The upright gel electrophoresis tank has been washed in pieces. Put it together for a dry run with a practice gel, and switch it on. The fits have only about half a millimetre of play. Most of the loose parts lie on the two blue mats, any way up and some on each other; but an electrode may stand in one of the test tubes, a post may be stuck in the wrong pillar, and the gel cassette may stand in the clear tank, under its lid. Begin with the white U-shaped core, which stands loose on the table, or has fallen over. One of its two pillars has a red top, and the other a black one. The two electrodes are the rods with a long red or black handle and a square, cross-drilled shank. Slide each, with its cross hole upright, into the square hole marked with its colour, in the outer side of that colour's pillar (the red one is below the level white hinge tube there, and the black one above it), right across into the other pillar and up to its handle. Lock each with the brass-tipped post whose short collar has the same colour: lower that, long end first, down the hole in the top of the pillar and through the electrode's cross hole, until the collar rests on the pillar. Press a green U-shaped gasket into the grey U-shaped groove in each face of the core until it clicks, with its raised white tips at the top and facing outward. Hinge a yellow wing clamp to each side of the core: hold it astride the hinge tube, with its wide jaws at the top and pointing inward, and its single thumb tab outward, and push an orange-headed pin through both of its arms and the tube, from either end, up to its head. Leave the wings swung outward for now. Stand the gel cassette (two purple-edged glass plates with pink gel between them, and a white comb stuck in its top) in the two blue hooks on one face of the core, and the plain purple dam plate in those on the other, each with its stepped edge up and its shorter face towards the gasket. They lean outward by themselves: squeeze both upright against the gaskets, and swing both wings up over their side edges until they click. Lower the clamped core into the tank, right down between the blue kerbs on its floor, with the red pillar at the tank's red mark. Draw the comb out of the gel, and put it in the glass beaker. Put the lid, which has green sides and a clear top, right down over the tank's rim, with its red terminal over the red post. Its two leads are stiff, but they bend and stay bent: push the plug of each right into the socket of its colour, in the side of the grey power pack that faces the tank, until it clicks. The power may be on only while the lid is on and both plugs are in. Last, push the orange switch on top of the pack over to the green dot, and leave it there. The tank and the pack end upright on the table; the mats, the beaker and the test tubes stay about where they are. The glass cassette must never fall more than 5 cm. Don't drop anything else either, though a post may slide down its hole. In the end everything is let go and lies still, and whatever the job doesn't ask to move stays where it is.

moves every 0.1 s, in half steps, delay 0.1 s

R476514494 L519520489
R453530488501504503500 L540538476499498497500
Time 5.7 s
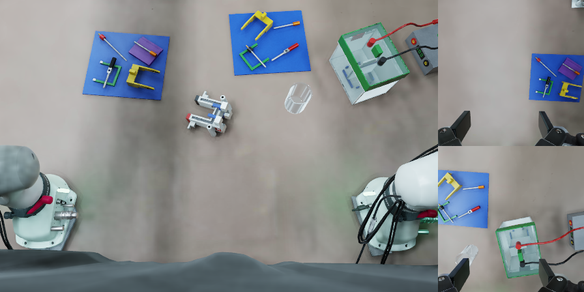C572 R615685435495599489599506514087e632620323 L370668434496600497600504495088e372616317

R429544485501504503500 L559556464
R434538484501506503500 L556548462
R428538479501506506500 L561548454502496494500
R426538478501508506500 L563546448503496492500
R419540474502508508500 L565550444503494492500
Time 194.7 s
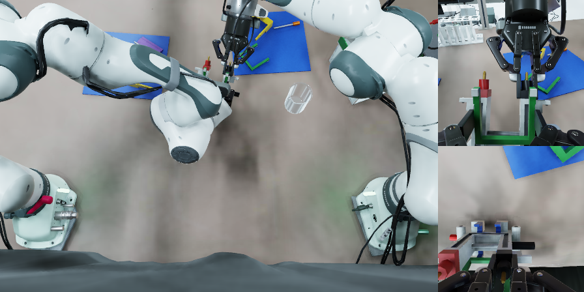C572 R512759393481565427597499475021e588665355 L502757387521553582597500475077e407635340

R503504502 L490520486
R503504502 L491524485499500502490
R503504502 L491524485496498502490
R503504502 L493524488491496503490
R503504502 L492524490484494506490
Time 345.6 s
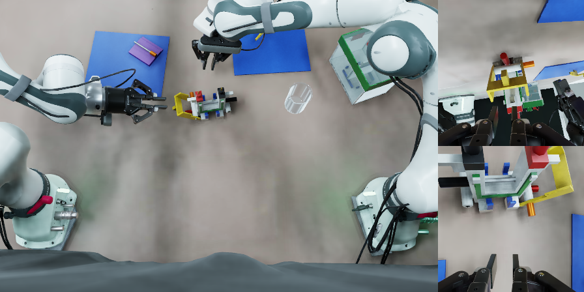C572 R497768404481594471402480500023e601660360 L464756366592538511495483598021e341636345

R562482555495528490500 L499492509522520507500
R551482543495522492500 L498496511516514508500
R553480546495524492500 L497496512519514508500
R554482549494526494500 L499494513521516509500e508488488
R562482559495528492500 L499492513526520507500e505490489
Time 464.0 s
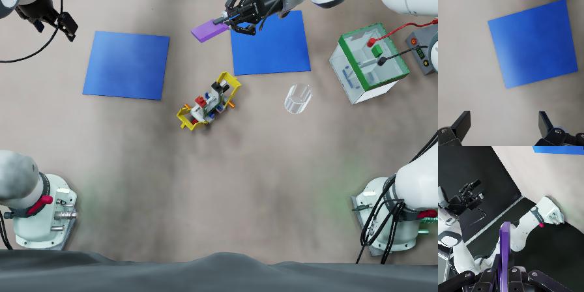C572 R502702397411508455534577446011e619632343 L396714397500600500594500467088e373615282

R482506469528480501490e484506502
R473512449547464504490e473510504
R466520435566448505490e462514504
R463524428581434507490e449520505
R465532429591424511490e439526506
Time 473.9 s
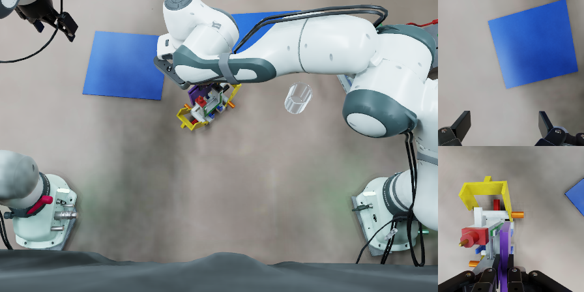C572 R490756380511599489432515571011e581646330 L396714397500600500594500467088e373615282

hold
R501498498498498499490
R502498497
R503498495
R503502495
R504504493
R507504493
R507508493
R509510494
R509514494
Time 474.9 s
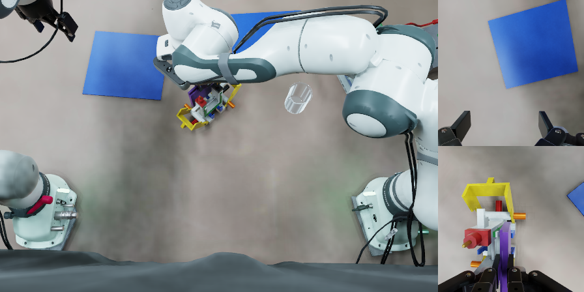C572 R491755379511599488431516571011e580646330 L396714397500600500594500467088e373615282

R508518495
R508520495
R505522496
R504524498
R503526499502500504490
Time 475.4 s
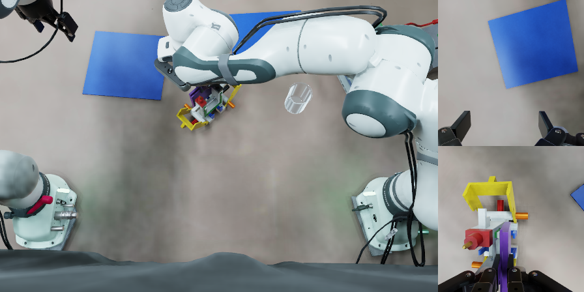C572 R491757379512599488431517570011e580646330 L396714397500600500594500467088e373615282

R503526499506500506490
R503526499507500507490
R504524498509500508490
R504522498509500508490
R506518499507500507490
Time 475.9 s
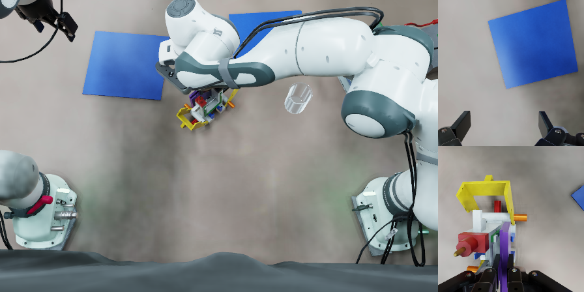C572 R491761379510599489431515571011e580647330 L396714397500600500594500467088e373615282

R506512502507500507490
R507514500507500504490
R506514499507500504490
R506512499505500503490
R506508499
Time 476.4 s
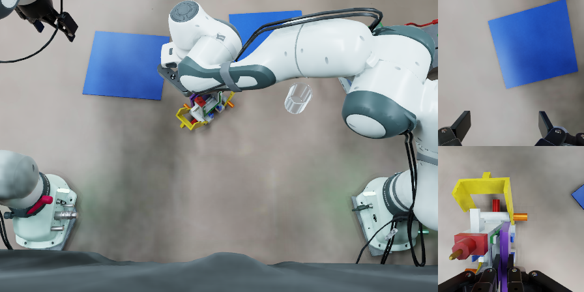C572 R491763379508599490431513571011e580646330 L396714397500600500594500467088e373615282

R504506498
R504504498
R504504498
R504502498
R506502499
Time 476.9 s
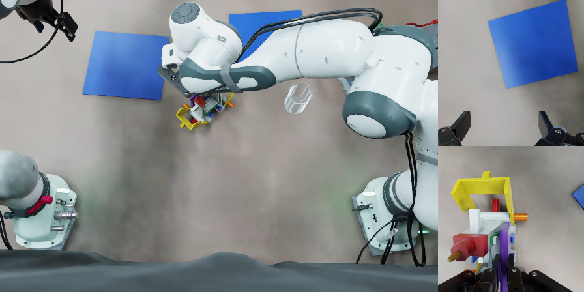C572 R491764379508599491431512571011e580646329 L396714397500600500594500467088e373615282

R503502499
hold
hold
hold
hold
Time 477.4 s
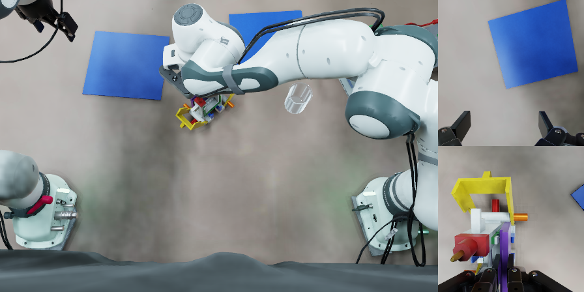C572 R491764379506599492430510571011e581645329 L396714397500600500594500467088e373615282

hold
hold
hold
hold
R502502501500500500514
R502502501500500500511
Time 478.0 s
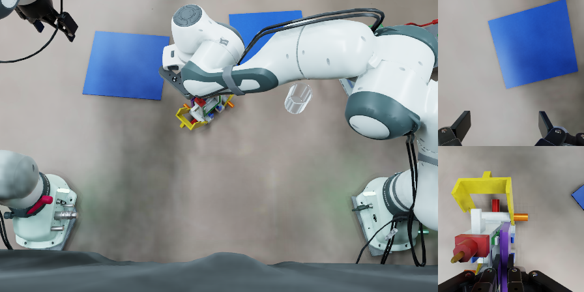C572 R491764378507600493430510571011e581645329 L396714397500600500594500467088e373615282

R502502501500500500511
R502500501500500500505
hold
R498496503
R498496503
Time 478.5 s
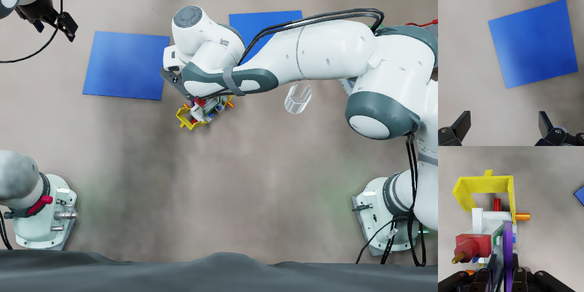C572 R492764378507599493430510571022e581645329 L396714397500600500594500467088e373615282

R498496503
R498496503
R498496503
R499496502
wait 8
R500472500500500500509
R499442502500500500509
R499414502498500499509
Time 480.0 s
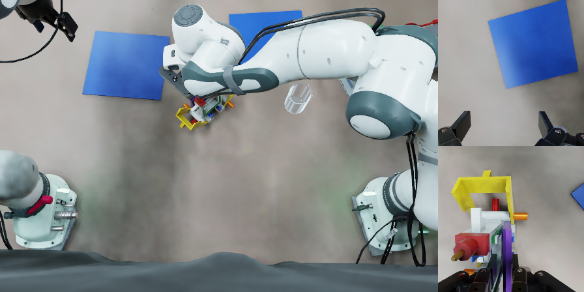C572 R491763379506600493430509571026e582644329 L396714397500600500594500467088e373615282

R503396499
R504382498
R505376496
R505414496
R503452495
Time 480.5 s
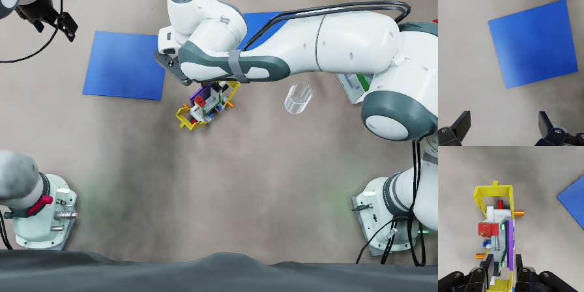C572 R491743380506600493430509571031e586639326 L396714397500600500594500467088e373615282

R503488495
R502508497
R502514497
R502512497
R499512497
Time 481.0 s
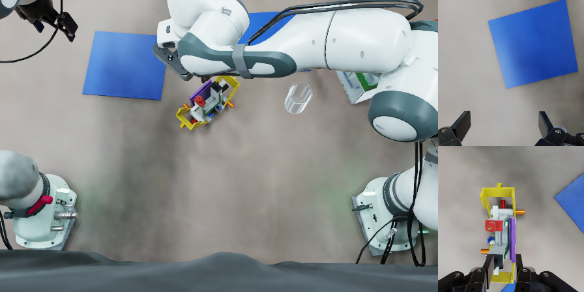C572 R492738379506600493430509571031e588637325 L396714397500600500594500467088e373615282

R498508499
hold
R496498502
R496496502
R496496502
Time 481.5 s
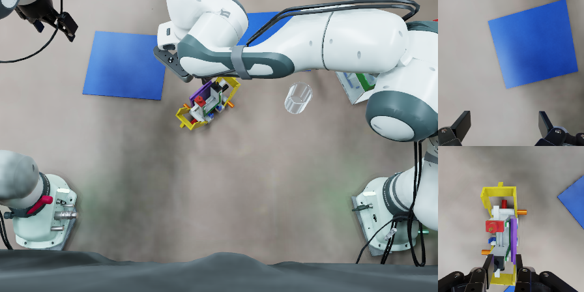C572 R492739379507599492430511571031e587638326 L396714397500600500594500467088e373615282

hold
hold
hold
hold
R511498509500506500500e506496502
R542490539503520499500e524484506
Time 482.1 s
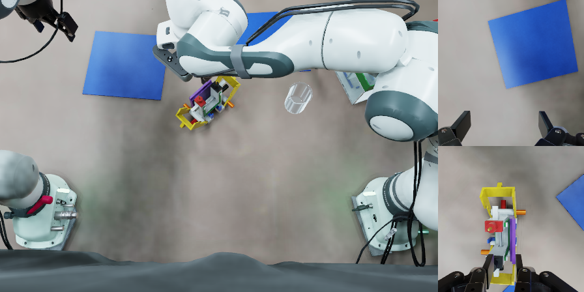C572 R491739379507599492431510571031e587638326 L396714397500600500594500467088e373615282

R590480578503540499500e550468511
R653468618506564499500e583448511
R718458641507586500500e619426503
R683462600506566502500e604432491
R719460589509578501500e623422472
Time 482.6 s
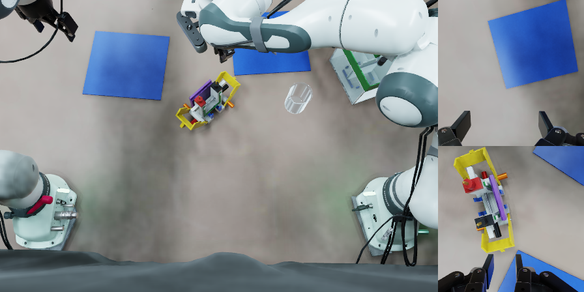C572 R510737399506599492458510590031e595635330 L396714397500600500594500467088e373615282

R756464573511596502500e635418449
R700476541509576501500e606434450
R745478534511588502500e618432431
R775480516512604500500e624434408
R714488500510582499500e595448419
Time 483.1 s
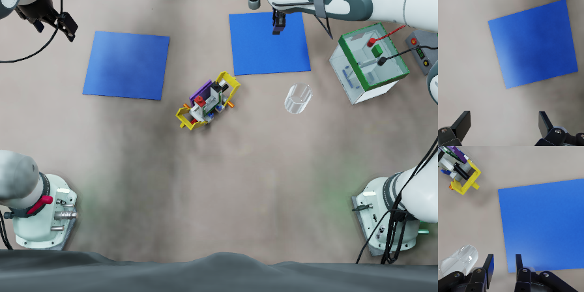C572 R551731417503600492512507599031e614625328 L396714397500600500594500467088e373615282

R742490483510590499500e597450398
R749496458512598500500e590456380
R764504438513610499500e584462363
R697504439512580500500e562472383
R678506424512574500500e548478378
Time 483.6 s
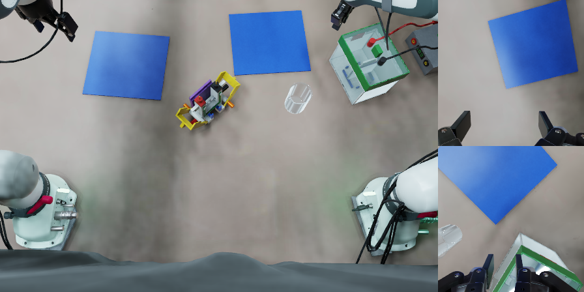C572 R598730418501600494569503572031e629618316 L396714397500600500594500467088e373615282

R645508420512570500500e533486383
R628512421512564500500e525490392
R596512433510548499500e515494410
R553506451510528499500e510496430
R519502467507512500500
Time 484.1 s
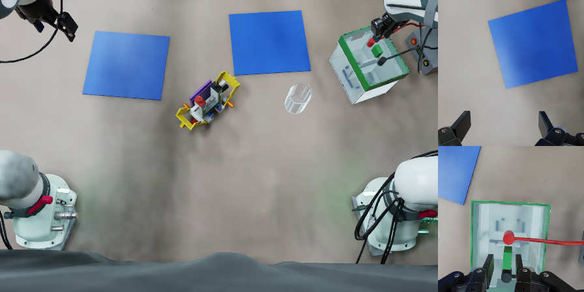C572 R625732408500600496592501538031e635615302 L396714397500600500594500467088e373615282

R502502478507504500500
R499502483507502500500
R500502486507500500500
R501502484507500500500
R501500484
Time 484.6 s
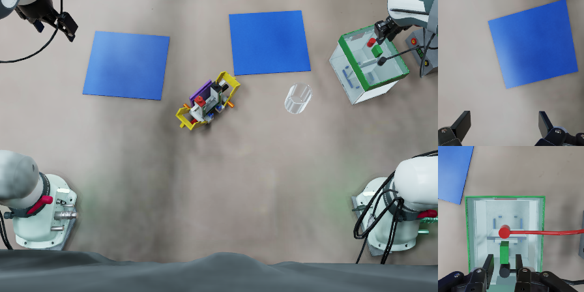C572 R626732407500600498594501535031e635615299 L396714397500600500594500467088e373615282

R500498486
R499496490
R498498496
hold
R498502503
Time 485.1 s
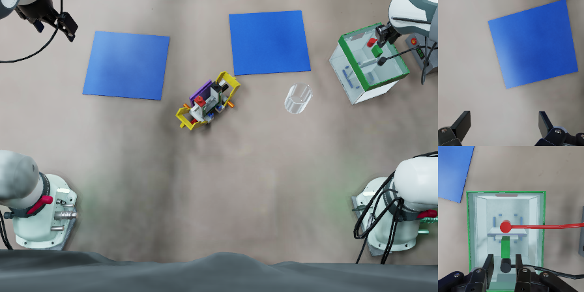C572 R626732404500600501594500535031e636615295 L396714397500600500594500467088e373615282

R500504504
R501504506
R501504506
R501504506
R501504506
R501504506
R500504504
